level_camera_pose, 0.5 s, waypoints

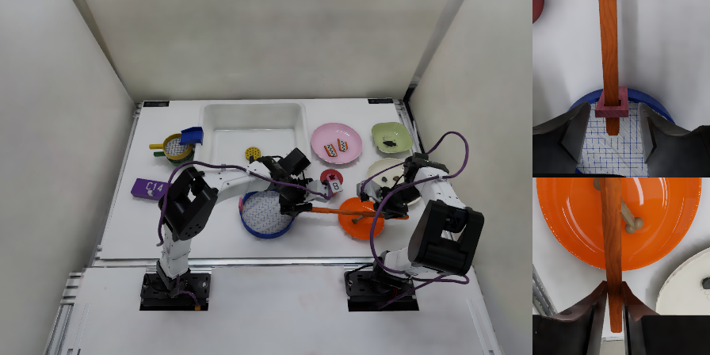R 381 892 408, -32 95 2, 9 1 100, 14. L 96 889 432, 52 85 -5, -10 0 -100, 50. Camera 959, 0 85 52, 100 0 0
R595723352468595502509501600014 L524722358552585495490500400050

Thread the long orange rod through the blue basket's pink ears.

R595723352468595502509500600000 L505715357559581495491500400050
